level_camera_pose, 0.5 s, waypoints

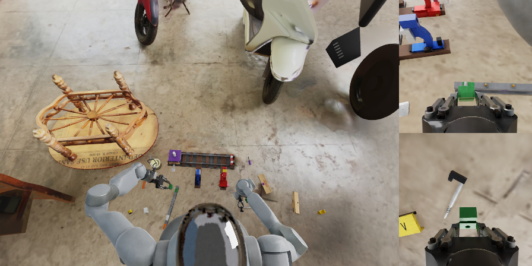R 338 1473 261, 31 95 -5, -42 18 89, 30. L -223 1440 342, 54 83 -11, -20 1 -98, 30. Camera 1541, -1 88 47, 100 1 0
R585868315531595495458518589030 L444860336554583489480501402030

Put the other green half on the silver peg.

R569868316518597485454522586000 L441869335549586487475500403000
